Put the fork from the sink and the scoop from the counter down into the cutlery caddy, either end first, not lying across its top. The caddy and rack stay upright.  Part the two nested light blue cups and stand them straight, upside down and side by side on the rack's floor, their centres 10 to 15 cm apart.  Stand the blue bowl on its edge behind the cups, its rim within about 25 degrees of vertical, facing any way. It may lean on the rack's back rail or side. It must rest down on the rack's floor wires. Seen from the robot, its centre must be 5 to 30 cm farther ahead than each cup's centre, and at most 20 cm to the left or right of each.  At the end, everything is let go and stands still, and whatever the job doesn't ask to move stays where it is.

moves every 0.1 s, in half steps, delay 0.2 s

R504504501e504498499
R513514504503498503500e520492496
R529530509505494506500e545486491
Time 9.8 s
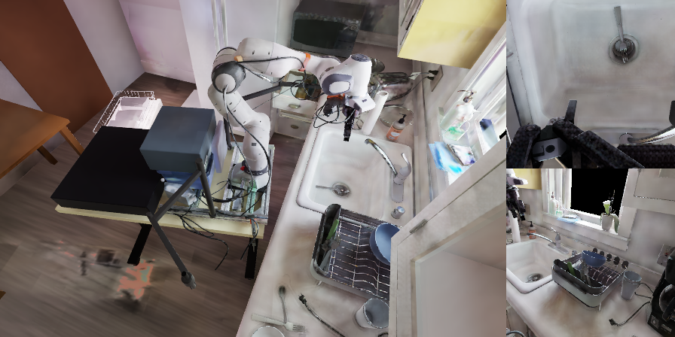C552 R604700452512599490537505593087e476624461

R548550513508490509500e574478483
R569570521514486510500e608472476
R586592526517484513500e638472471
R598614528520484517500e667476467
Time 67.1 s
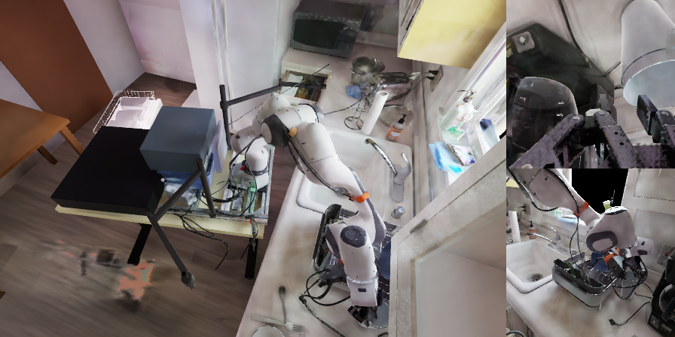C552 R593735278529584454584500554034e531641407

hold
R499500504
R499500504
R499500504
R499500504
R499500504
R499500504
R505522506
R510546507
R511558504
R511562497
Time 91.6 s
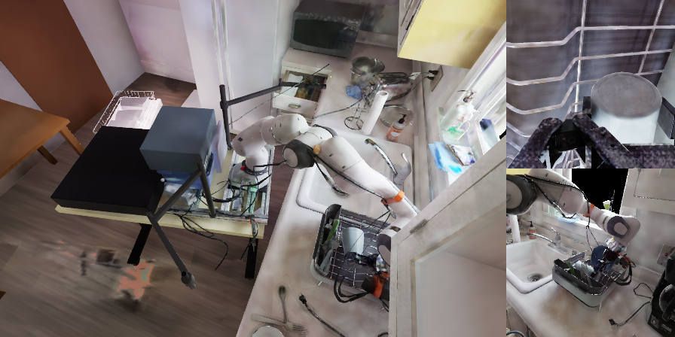C552 R597752332469588535412459526063e550661402

R483434537454506521490
R484432545449504518490
R482432553446502513490
R479436561447502511490
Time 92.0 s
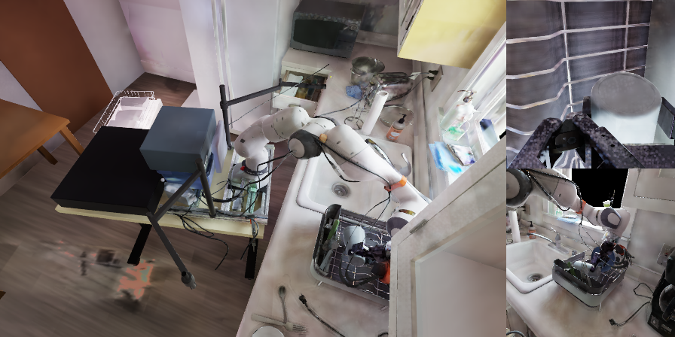C552 R598746333457589517420454539063e553655410

R476442566447502511490
R475450570447500509490
R476458570447500509490
R478464571448500507490
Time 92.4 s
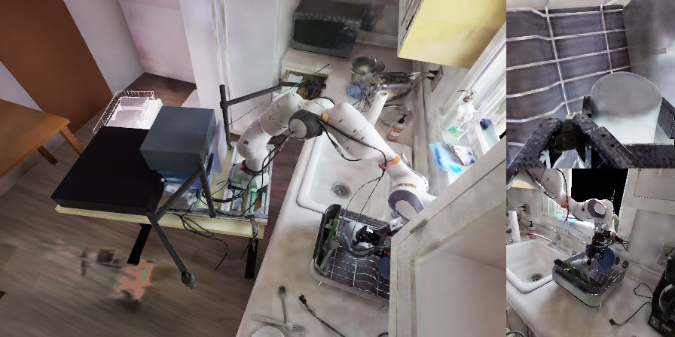C552 R599738339449586493425460552063e551644423

R480466571448500507490
R482470572448498505490
R485472571450498506490
R485476571450498506490
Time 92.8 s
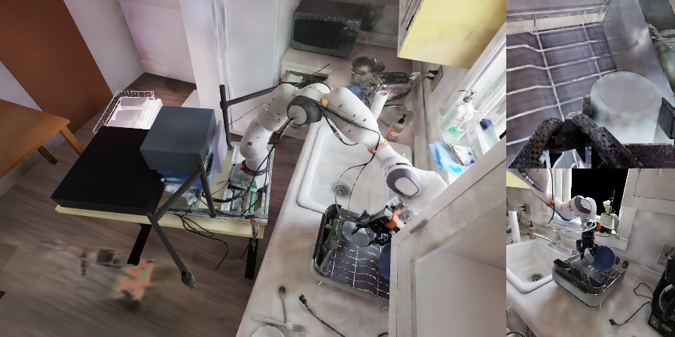C552 R600734347443577471429471564063e549638433

R485478569450498506490
R483480568450498508490
R483480568449500510490
R481480561455500509490
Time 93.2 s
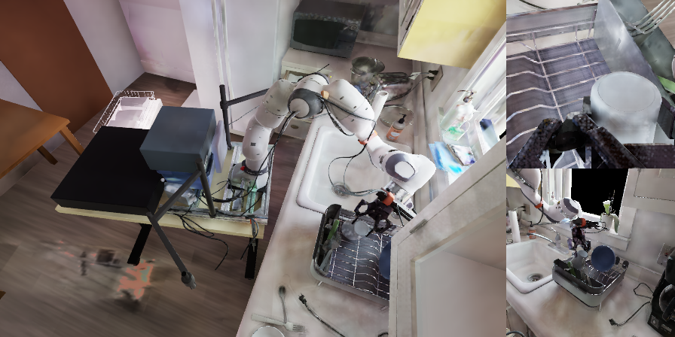C552 R601732356440564452430486570063e548635440

R484480552460500507490
R483472535474498504490
R483462520482498503490
R483452509491498503490
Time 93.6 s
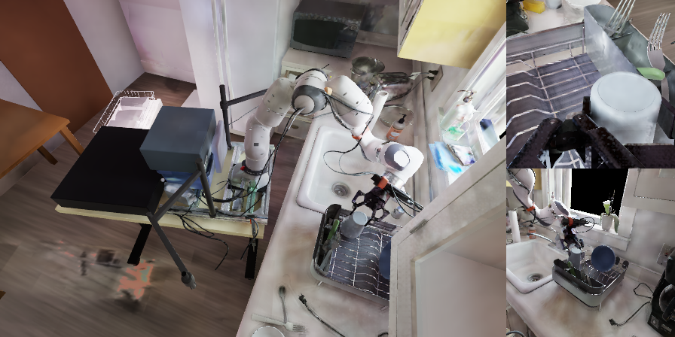C552 R602731364437550441431498572063e550635445

R482444505
R484402505
R485362508
R486342510
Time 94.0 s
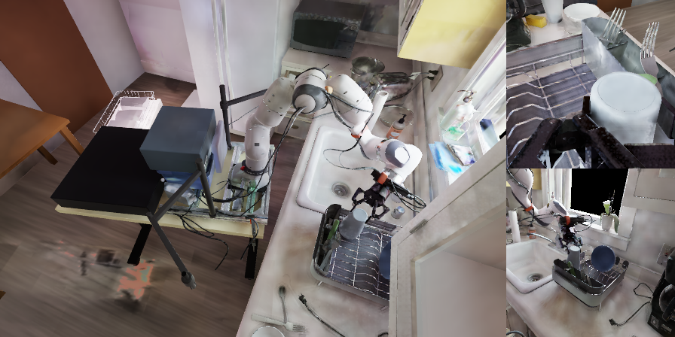C552 R601726364435547440432501573063e548634446

R486340510504494499490
R484386510504494499490
R483432509504494501490
R483468507503494505490
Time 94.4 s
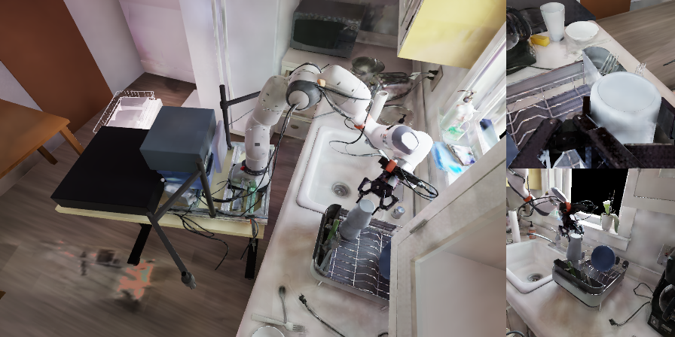C552 R602706364436548440432502574063e543631447

R484486505502494507490
R486488506500494506490
R486488506500494506490
R488490507501494504490
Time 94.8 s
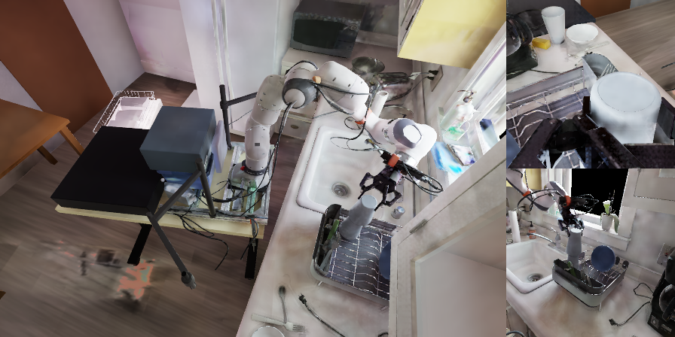C552 R601703364436548440432502574063e541629447

R489492507
R490492505
R493494504
R495496503
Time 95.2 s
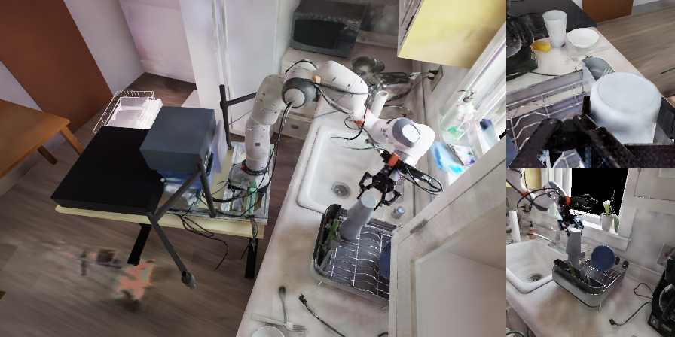C552 R600702365436546439431500572063e540629447

hold
hold
R503504497
R503504497
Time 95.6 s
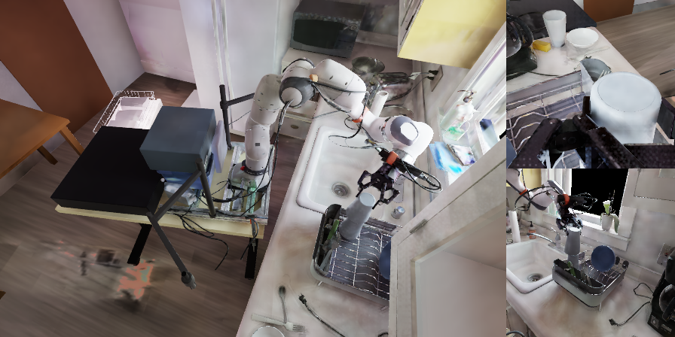C552 R599701366437547439430500572063e538628447

R503504497
R504504495
R506504495
R506504495
R505504497
R497502468498502499490
R491502439498504499490
R487502412498506499490
R491502420500506500490
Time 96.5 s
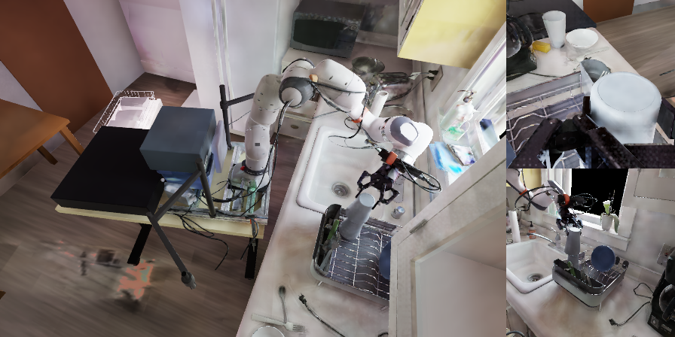C552 R598701363436547439431500572063e538628446

R494500417499506502490
R498500416498506501490
R499500408498506501490
R501500421
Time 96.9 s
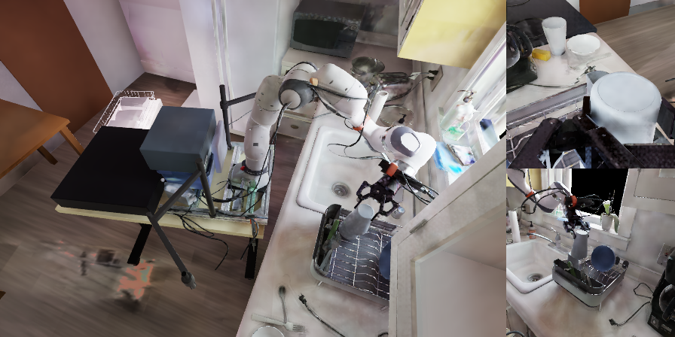C552 R594702352434546440433501574063e539629444

R500510425498504501490
R503518430498504501490
R502534438
R503546442498504501490
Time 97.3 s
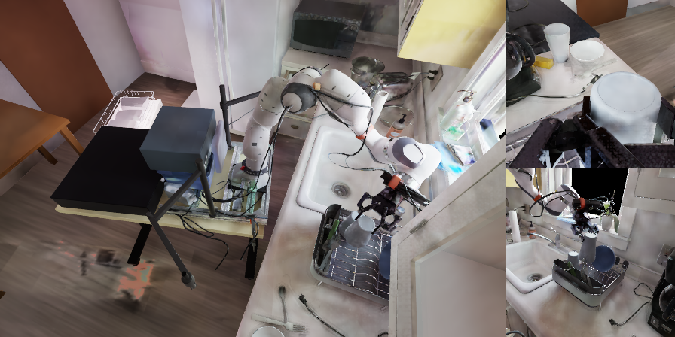C552 R592703340432546442436501576063e543632440

R505566457
R506580468
R508564481
R507570492
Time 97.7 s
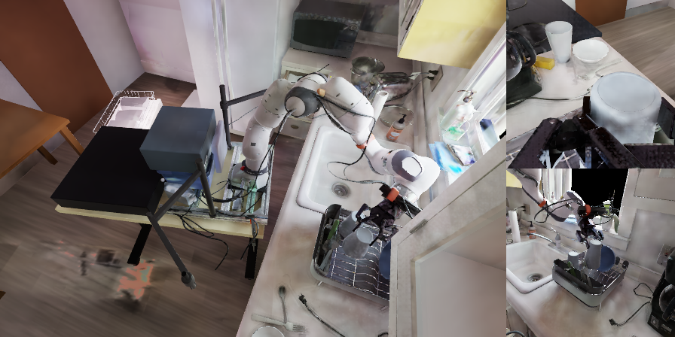C552 R591712334431545442436500577063e547635437

R504576499
R503580503
R499578504499504496490
R498570506499504496490
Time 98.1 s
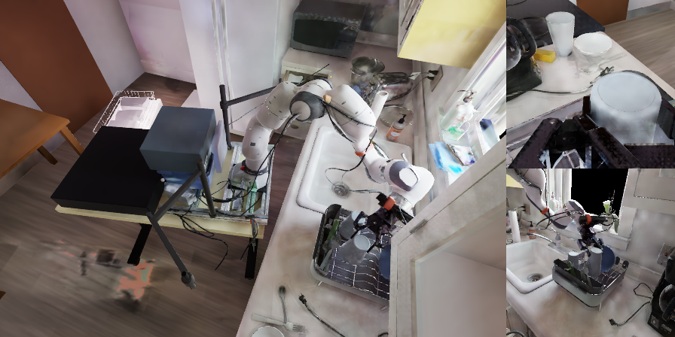C552 R591722333431543442435500576063e552639436

R498560506499506496490
R500548508500506494490
R500540508500506494490
R500534506500504494490
